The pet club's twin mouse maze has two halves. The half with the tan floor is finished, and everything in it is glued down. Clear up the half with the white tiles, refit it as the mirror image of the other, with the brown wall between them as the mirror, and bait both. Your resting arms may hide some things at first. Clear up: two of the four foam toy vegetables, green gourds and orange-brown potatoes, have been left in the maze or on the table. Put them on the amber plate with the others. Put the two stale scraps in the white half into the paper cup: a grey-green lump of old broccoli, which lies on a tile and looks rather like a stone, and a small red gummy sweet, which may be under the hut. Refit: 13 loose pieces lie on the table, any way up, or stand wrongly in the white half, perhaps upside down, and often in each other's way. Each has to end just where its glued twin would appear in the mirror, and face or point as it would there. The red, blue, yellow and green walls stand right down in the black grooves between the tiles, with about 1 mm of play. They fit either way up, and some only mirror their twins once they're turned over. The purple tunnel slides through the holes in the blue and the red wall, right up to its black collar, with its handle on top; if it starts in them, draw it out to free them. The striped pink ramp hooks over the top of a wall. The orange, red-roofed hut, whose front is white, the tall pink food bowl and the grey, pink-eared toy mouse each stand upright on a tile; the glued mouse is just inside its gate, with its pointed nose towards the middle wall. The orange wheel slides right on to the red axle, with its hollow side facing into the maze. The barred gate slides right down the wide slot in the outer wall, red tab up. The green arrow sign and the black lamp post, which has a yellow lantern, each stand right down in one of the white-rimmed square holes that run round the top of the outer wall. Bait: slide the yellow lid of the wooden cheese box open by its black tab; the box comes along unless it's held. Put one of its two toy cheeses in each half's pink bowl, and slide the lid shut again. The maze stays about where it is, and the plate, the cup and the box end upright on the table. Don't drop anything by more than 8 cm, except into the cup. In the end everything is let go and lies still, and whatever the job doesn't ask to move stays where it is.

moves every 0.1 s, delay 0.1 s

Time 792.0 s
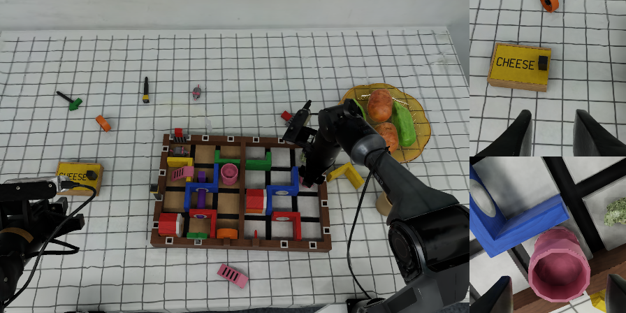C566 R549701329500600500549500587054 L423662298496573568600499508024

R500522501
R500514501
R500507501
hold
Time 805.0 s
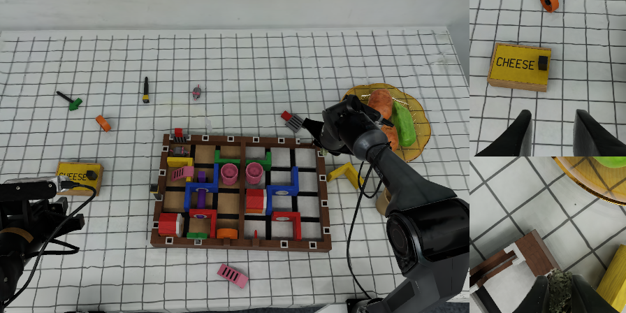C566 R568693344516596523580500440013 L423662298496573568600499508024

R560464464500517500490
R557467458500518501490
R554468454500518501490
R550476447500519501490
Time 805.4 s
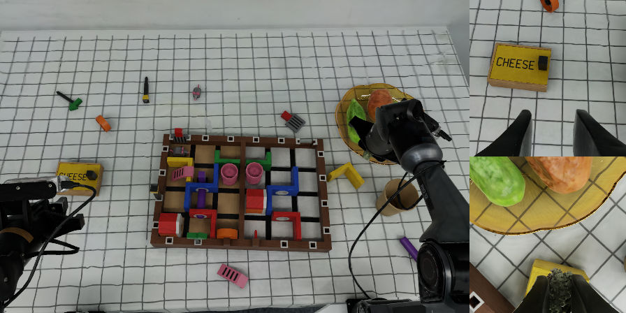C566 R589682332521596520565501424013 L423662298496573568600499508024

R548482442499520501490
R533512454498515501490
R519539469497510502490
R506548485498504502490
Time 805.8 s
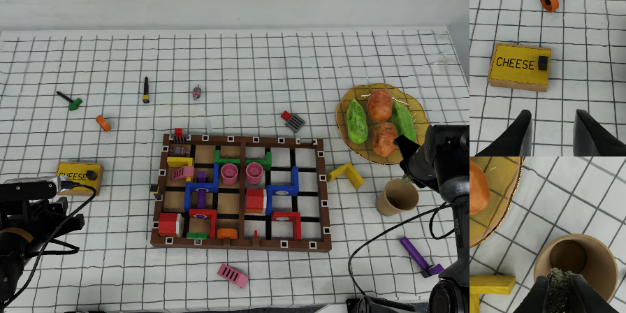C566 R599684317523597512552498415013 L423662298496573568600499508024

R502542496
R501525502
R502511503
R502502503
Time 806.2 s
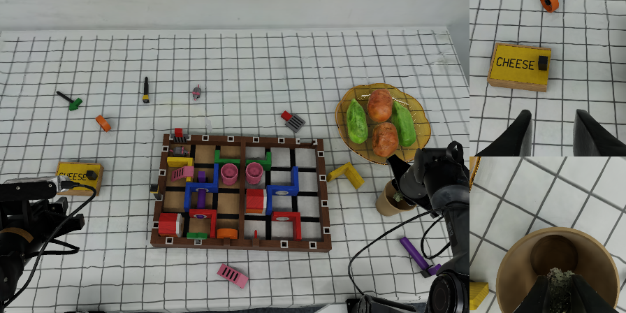C566 R600695316522597512551499414013 L423662298496573568600499508024

R502500502
R501500502
R501500502
hold
R501500501500500500516
R501500501500500500516
R500500501500500500513
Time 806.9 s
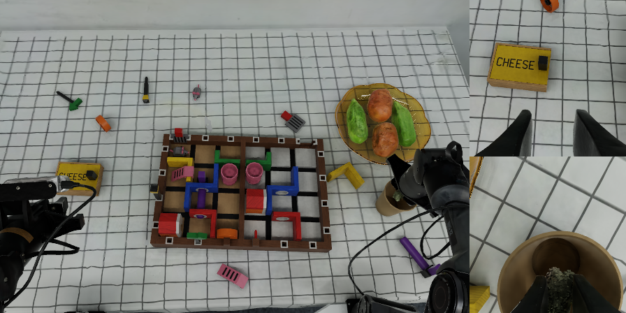C566 R600695316522597512551499414026 L423662298496573568600499508024

hold
hold
hold
hold
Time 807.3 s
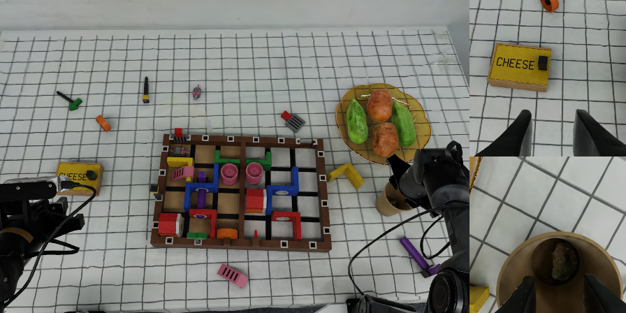C566 R600695316522597512551499414028 L423662298496573568600499508024

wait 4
R497488499 L499494516500499501510
R494477497 L499488532500499501510
R491463494502495500500 L502484555501499502506
R488455491503490501500 L504484570
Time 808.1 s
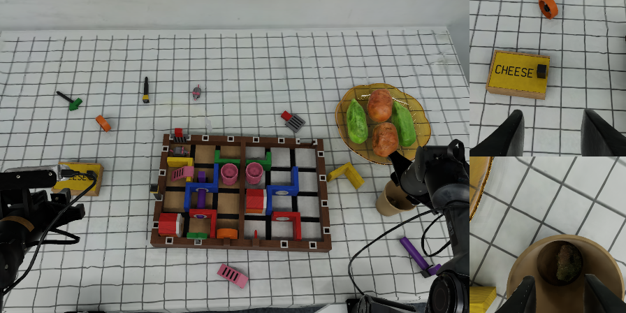C566 R600690317523596514551500414028 L424659306495574567600499509034

R481457489507479500500 L510489578502500502500
R475462487510470500500 L514494581503501502500
R472467485512465497500 L520502579503502502500
R471472484513463495500 L525508578503503502500
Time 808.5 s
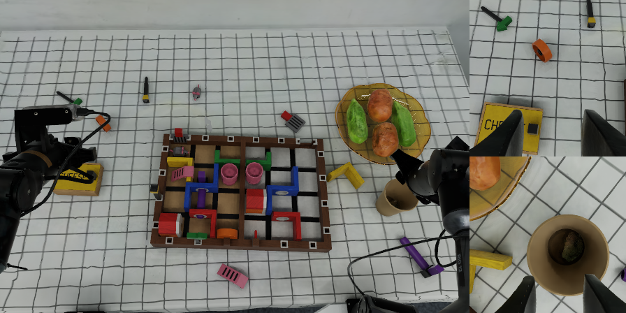C566 R592674313517593533576508436028 L428658335495573568600500508034

R472474484514464493500 L530513575503504502500
R473475485515464491500 L534518573503504501500
R473475486517466488500 L539525568503505501500
R474477486517467487500 L542529564504506501500
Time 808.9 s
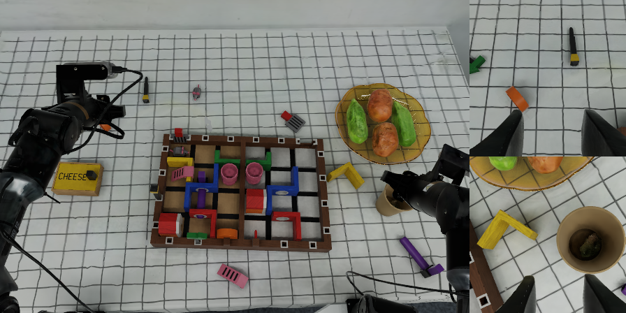C566 R584666308510584553595507471028 L438665359497572569600501503034

R478481489515474488500 L545533559504506501500
R482485491512479489500 L547536556504506500500
R489492495508488494500 L550541550503507499500
R493497498505493497500 L552544545503507499500
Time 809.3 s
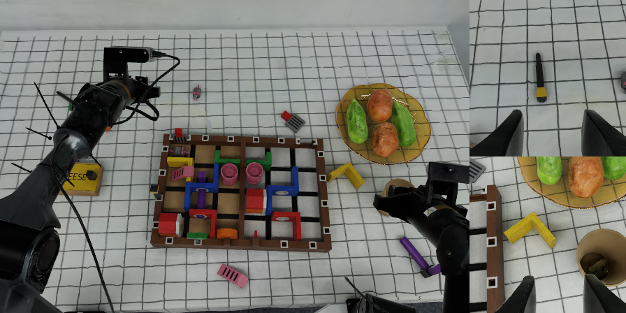C566 R580661305506576565600499491028 L451676375501570571600501498034

R496500499502497500500 L553548539503508499500
R497500500 L554550534503508499500
R498500499 L554553528503509499500
R498500499 L553554523502508499500
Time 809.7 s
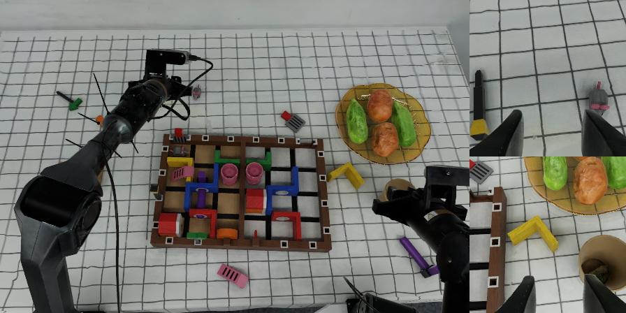C566 R580660305505575566600499494028 L469697388509569572599499488034

R498500499 L539548515502507499500
L525541508502504499500
L512523504502503499500
L506509503
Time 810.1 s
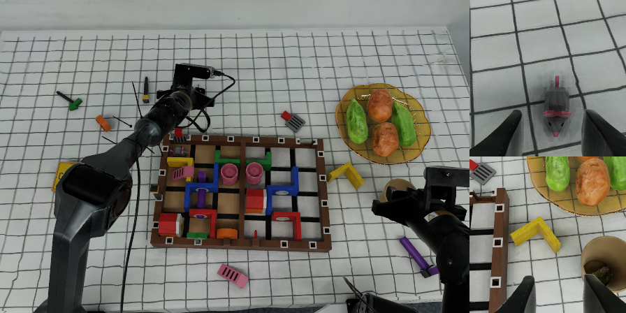C566 R579660305504575566600500494028 L477709391512568572599499484034

L503501501
L502499500
hold
hold
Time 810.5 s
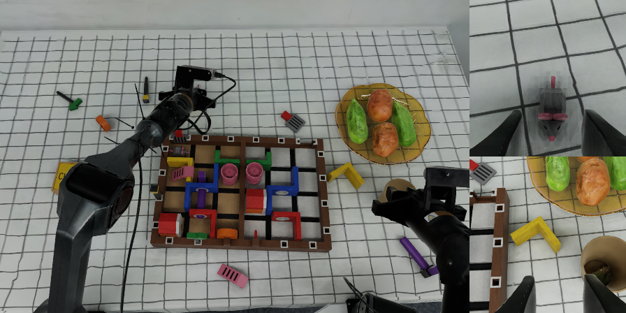C566 R579660305504575566600500494028 L478709392513568572599498484034

L503505506
L504510513
L504514517
L504516517
L500512510
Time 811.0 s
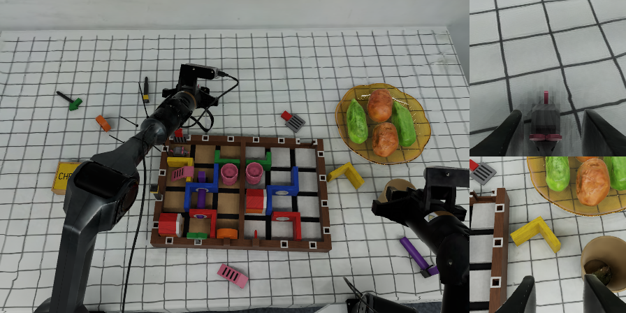C566 R579660305504575566600500494028 L480713396515566573598499481034

L497507505
L496503501
L496501501
L496501501499499500466
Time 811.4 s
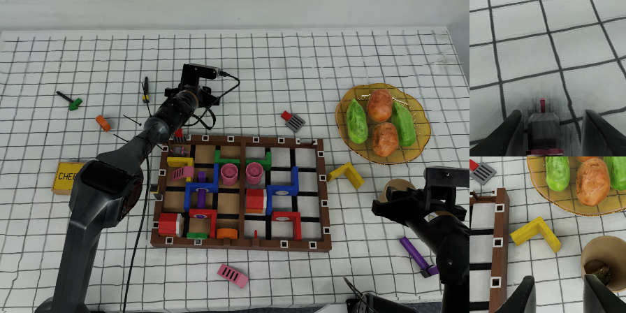C566 R579660305504575566600500494028 L480714397515567573598499481027

L496501501499499500466
L497502500499499500480
L498502500499500500483
L499502499499500500483
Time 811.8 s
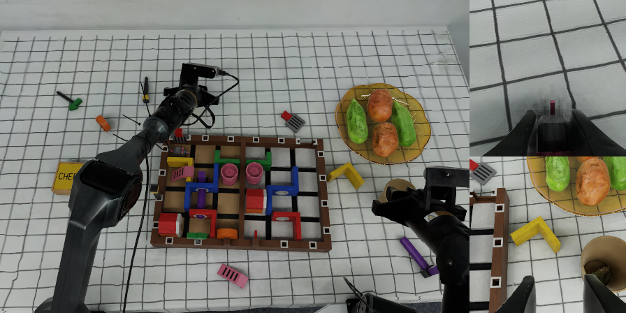C566 R579660305504575566600500494028 L479714398514567573598499482019

L499502499500500501483
hold
hold
hold
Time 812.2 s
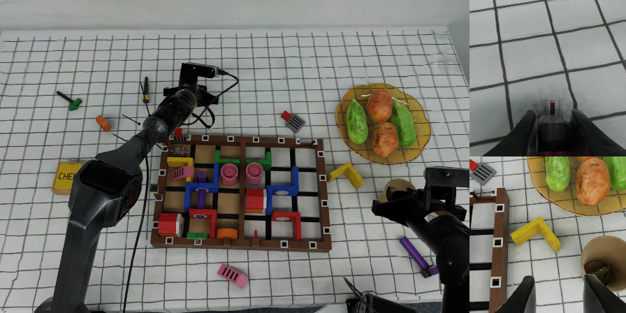C566 R579660305504575566600500494028 L479714398514567573598499482019

hold
hold
hold
hold
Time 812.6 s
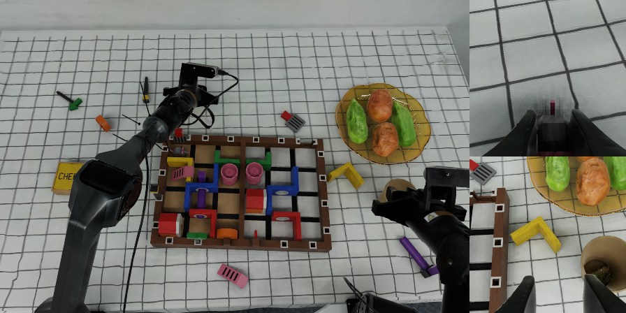C566 R579660305504575566600500494028 L479714398514567573598499482019

L500487500
L500472501
L502449500
L506427501500501500490
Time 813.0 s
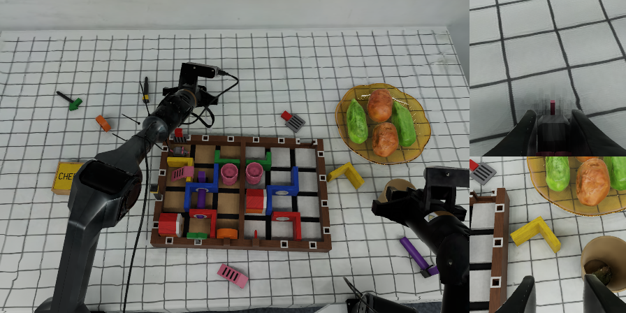C566 R579660305504575566600500494028 L478709397512570571598501482018

L530432490499512500490
L553450478496522502490
L571476465494531503490
L579492458494535504490
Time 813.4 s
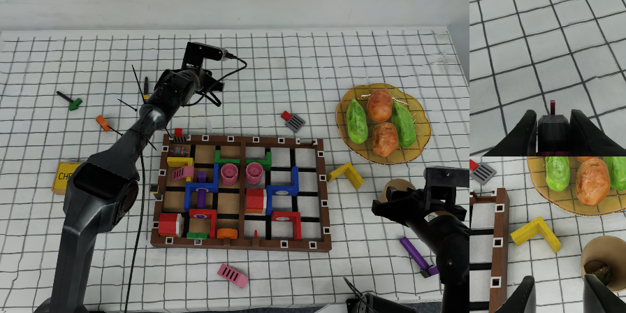C566 R579660305504575566600500494028 L493695391525573563592502461019

L578500455495536502490
L575503454496536501490
L572498452498537499490
L571494450500537497490
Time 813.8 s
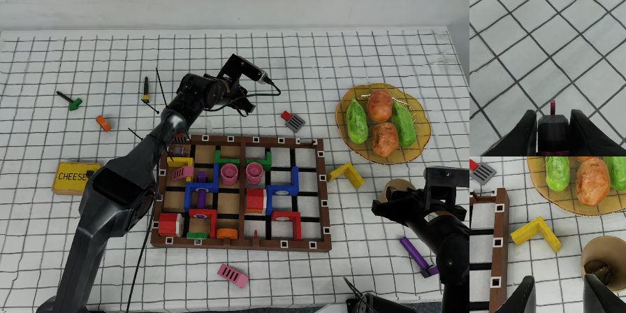C566 R579660305504575566600500494028 L516698377545578544570500428018

L569489447502538495490
L567486445503539494490
L565484442505539492490
L563482439505539490490
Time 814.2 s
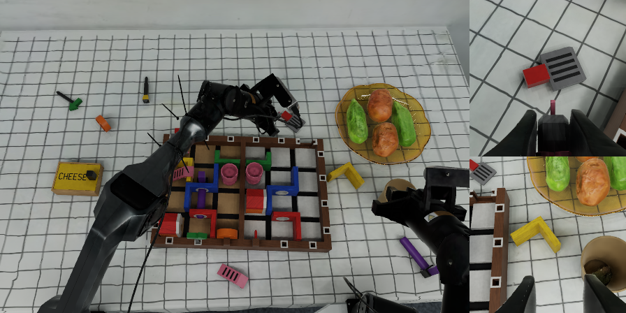C566 R579660305504575566600500494028 L537696361563574523535499406018

L556491441505537489490
L549500443504535489490
L531514462502525493490
L517523479500515497490
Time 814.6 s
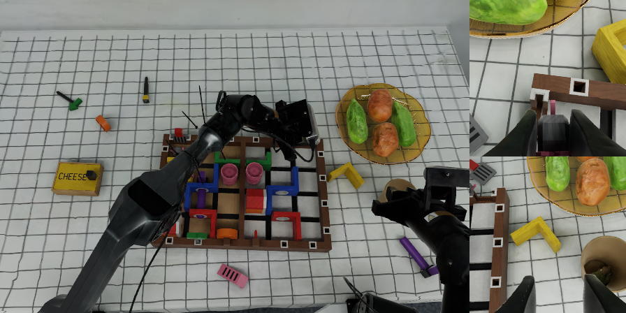C566 R579660305504575566600500494028 L550700345573569501501501400018

L508515492499507498490
L504503498500503498490
L504493499501501497490
L504488500501501496490
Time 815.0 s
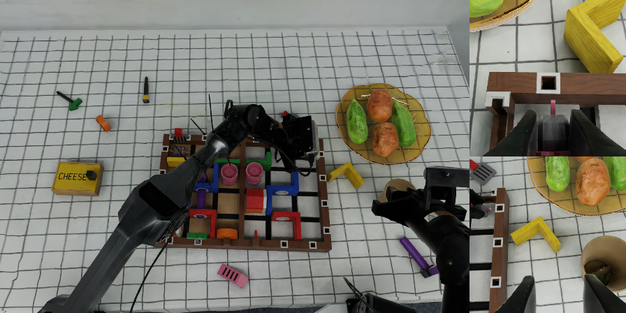C566 R579660305504575566600500494028 L551706344571570498498499400018

L504488500501501496490
L505486500501500496490
L504488501501500497490
L502489502
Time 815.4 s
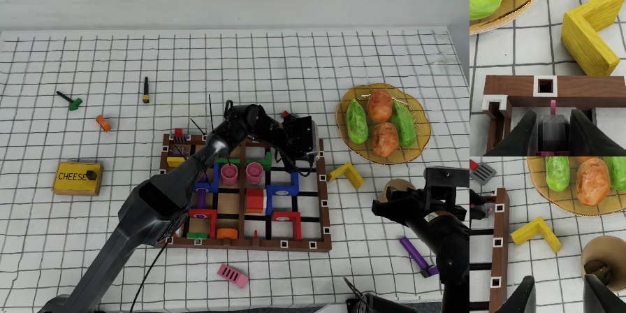C566 R579660305504575566600500494028 L551705344573569497497499400018

L502492501
L500497500
hold
hold
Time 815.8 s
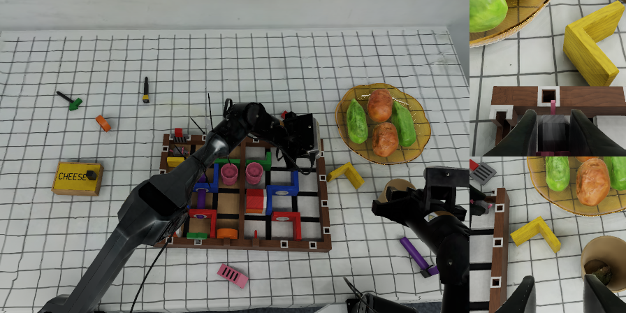C566 R579660305504575566600500494028 L552702344574567498497500400018

hold
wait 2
L499508501
L500514502500499499490
L500519503
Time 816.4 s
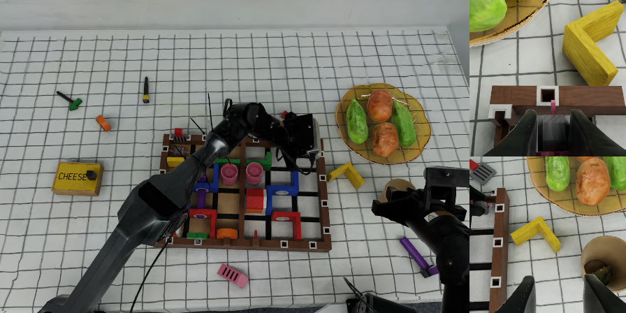C566 R579660305504575566600500494028 L552705344574567498497500400018

L500521503
L500513503
L500507503
L501503502500499500514
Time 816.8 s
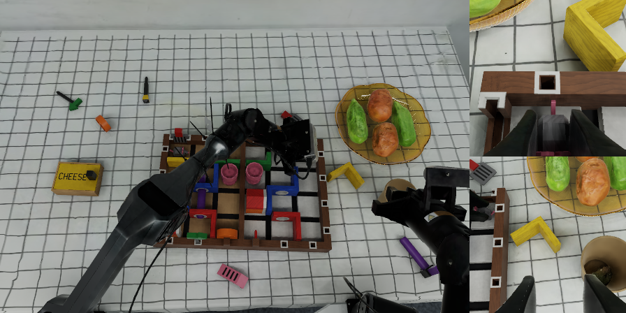C566 R579660305504575566600500494028 L552708344574567498497500400019

L500503502500499500509
L501503502500499500507
L500503502
L500503501
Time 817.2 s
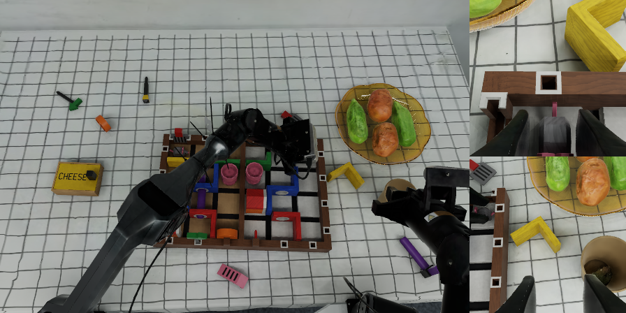C566 R579660305504575566600500494028 L552708344574567499498501400027

L500503501
L500503500
L500503500
L500503500
L500502500
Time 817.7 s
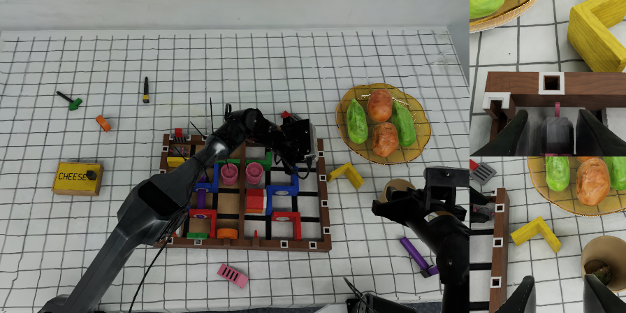C566 R579660305504575566600500494028 L552709345574567499498501400027

hold
hold
hold
hold
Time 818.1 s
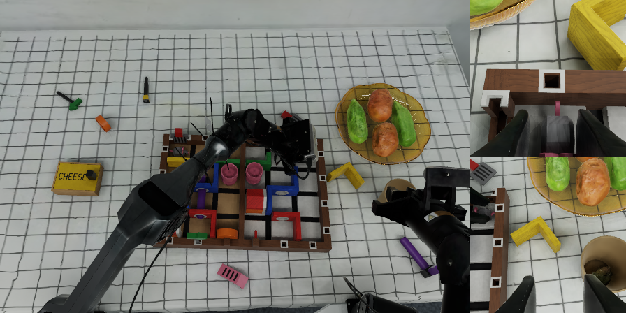C566 R579660305504575566600500494028 L552709345575567499498500400027

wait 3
L492493500
L483486500
L485469499
L491451500
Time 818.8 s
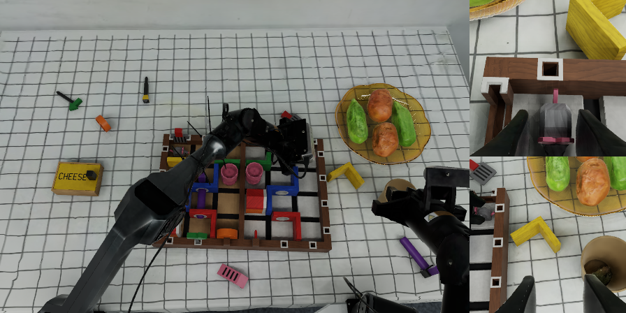C566 R579660305504575566600500494028 L548707345574567499499499400027

L496451477499502507500
L495460454498503516500
L490475435498503523500
L486486424499503526500
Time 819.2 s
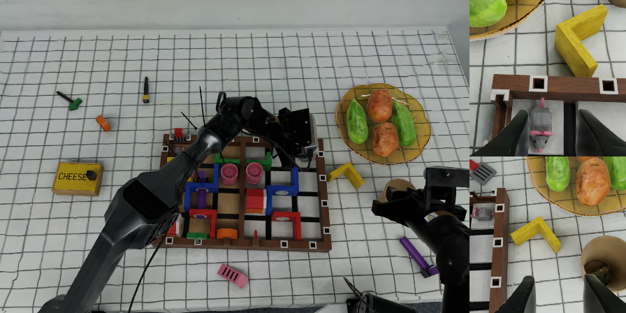C566 R579660305504575566600500494028 L547693336566575497499497400027

L476493425501502527500
L468496430503500527500
L465507443505500524500
L465518454505499521500
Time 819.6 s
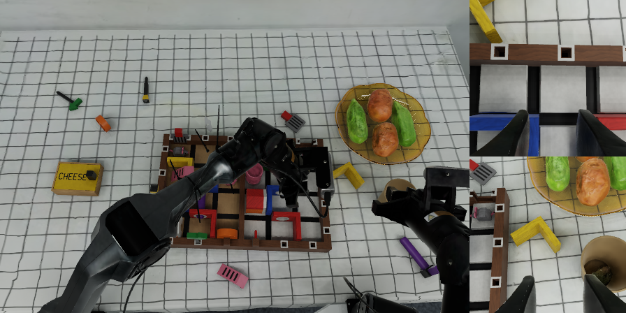C566 R579660305504575566600500494028 L539691312542591496498497400027

L475528473504500514500
L487531488503500508500
L496520498503501503500
L499509501
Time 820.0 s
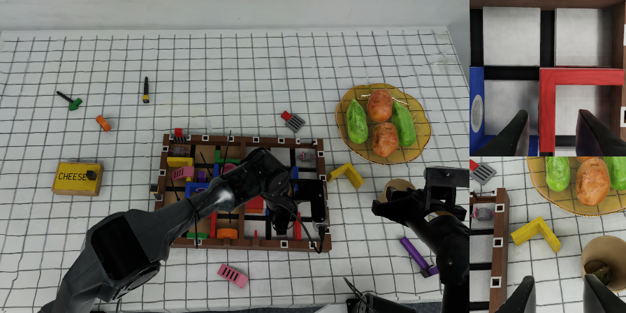C566 R579660305504575566600500494028 L533699305530595498499498400027

L500504501
L499504500
L499504499
L499503499
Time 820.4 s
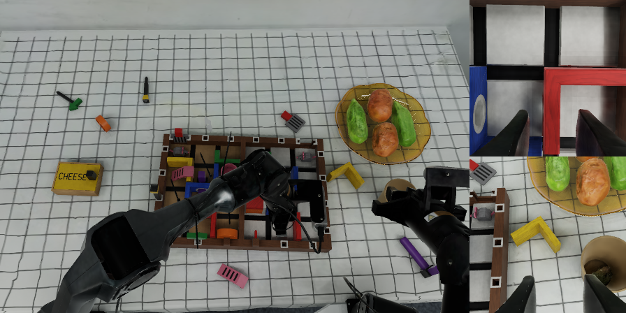C566 R579660305504575566600500494028 L533700305530596499499499400027

L500502499
hold
hold
hold
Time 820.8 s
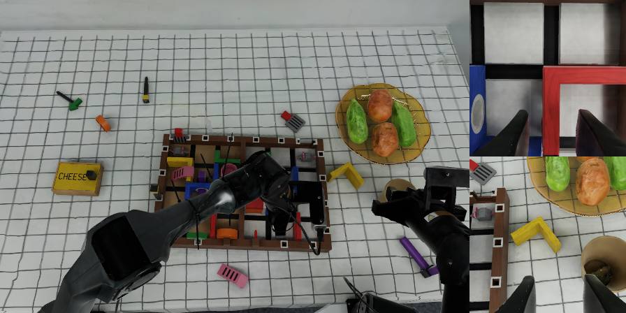C566 R579660305504575566600500494028 L533700305529596499498500400027

hold
L502509500
L504517500
L506522500
L506524499
L505515499
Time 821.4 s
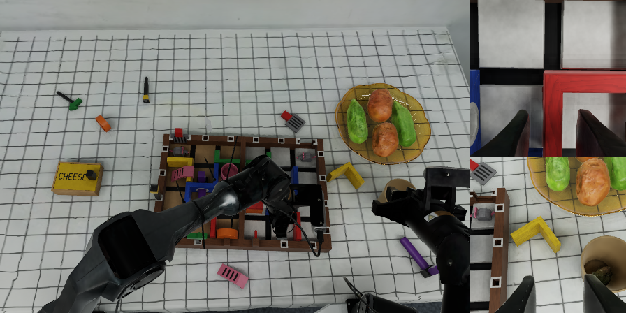C566 R579660305504575566600500494028 L534706305528596499498500400027

L503507499
L502501499
L501499499
L501499499499499499473
